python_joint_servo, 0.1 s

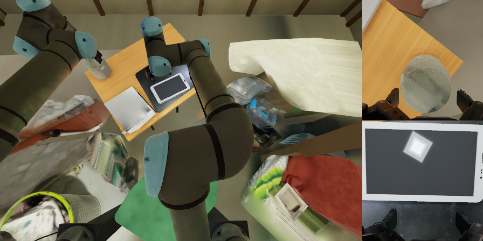R joints 101 -37 58 -111 -91 -16, 763 -16 17, 0 -1 -100, -48 88 0, 88. L joints 81 -48 66 -116 -92 11, 802 310 110, 12 -5 -99, 32 95 0, 87. Camera 279 -105 759, 31 -1 -95, -1 -100 1
right.servo_j([1.771, -0.649, 1.006, -1.939, -1.587, -0.282])
right.gripper.move(0.088)
left.servo_j([1.422, -0.836, 1.144, -2.019, -1.611, 0.185])
left.gripper.move(0.087)

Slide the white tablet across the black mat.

right.servo_j([1.765, -0.675, 1.082, -1.985, -1.587, -0.293])
left.servo_j([1.419, -0.832, 1.163, -2.042, -1.610, 0.182])
